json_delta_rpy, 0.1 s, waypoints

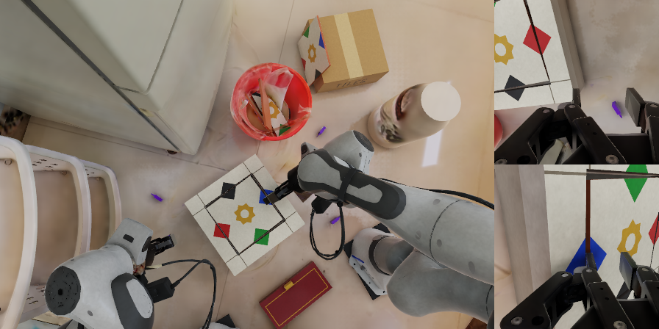R 328 -73 128, -6 68 -73, -7 73 68, 30. L 370 241 257, -4 -24 -97, 13 96 -25, 48. Camera 373 42 1100, 8 -11 -99, -49 -87 5

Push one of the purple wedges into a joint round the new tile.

{"right": {"position": {"x": -0.5, "y": -9.2, "z": 7.7}, "rotation": {"roll": 0.4, "pitch": 0.0, "yaw": -0.1}}, "left": {"rotation": {"roll": 0.9, "pitch": -0.1, "yaw": -0.2}}}
